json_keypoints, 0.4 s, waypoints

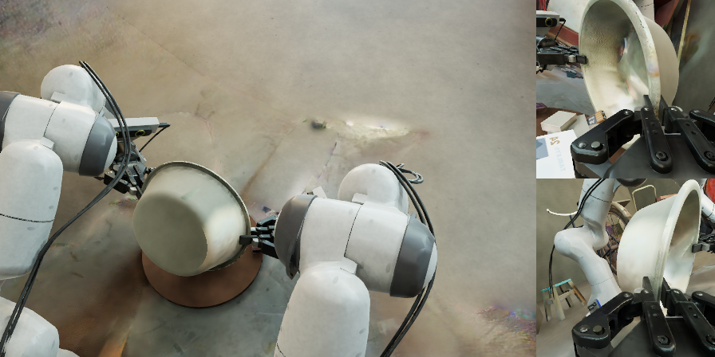R 394 -4 172, -49 84 21, 75 54 -38, 14. L 400 246 171, -57 -81 16, -71 58 41, 12. Camera -73 -260 1145, 53 23 -82, 40 -92 0
{"right": {"points": [453.5, -104.8, 145.8, 381.4, -12.8, 178.1, 407.3, 5.7, 164.9]}, "left": {"points": [468.1, 342.6, 152.4, 388.3, 255.1, 177.6, 410.7, 236.7, 164.8]}}

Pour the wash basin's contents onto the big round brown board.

{"right": {"points": [430.2, -107.1, 159.6, 366.4, -9.4, 189.3, 381.5, 1.0, 180.4]}, "left": {"points": [444.7, 345.8, 167.5, 370.8, 253.5, 190.3, 385.1, 242.2, 181.9]}}
